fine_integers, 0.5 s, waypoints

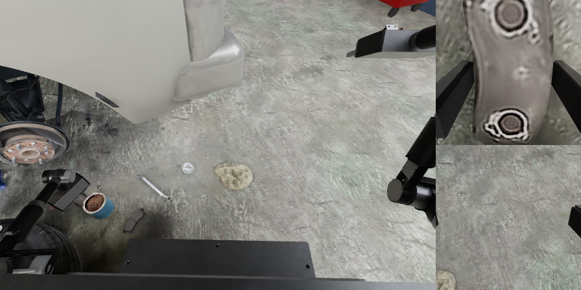R 719 -420 666, 76 0 -65, 0 -100 1, 82. L 505 676 17, 6 14 -99, 89 -46 -1, 47. Base. Camera 149 -2 1003, 58 1 -81, 2 -100 0
71861,-42036,66610,28471,65,13189,8197,50544,67593,1651,-26041,-15752,-1923,4656,0,0,0

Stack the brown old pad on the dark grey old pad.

71850,-42025,66621,28484,52,13132,8197,49934,69374,9733,-27306,-13322,-2672,255,0,0,-14
